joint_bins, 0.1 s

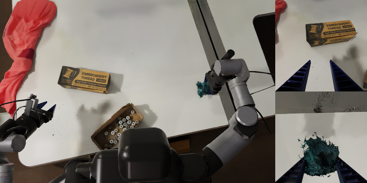R joints -74 -74 69 -60 -101 81 -6, 426 -430 74, -1 -1 -100, -99 -16 1, 61. L joints 48 67 59 -124 108 51 113, 331 412 220, 72 -29 -63, -36 -93 2, 48. Camera 71 -1 1221, 29 -2 -96, -5 -100 1

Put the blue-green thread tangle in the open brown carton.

125 123 127 114 128 131 129 63 131 128 131 124 126 129 120 104
